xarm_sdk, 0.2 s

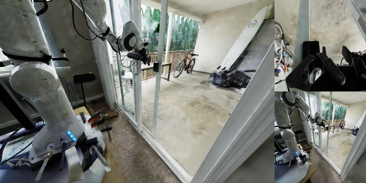R 681 55 303, 60 5 -80, 3 100 9, 44. Camera 70 -498 437, 59 67 -45, 74 -67 -3
arm.set_servo_cartesian([680.7, 54.8, 303.2, 173.8, 36.5, 174.5])
arm.set_gripper_position(423)

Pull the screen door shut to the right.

arm.set_servo_cartesian([687.7, 54.7, 297.4, 173.8, 36.5, 174.1])
arm.set_gripper_position(35)
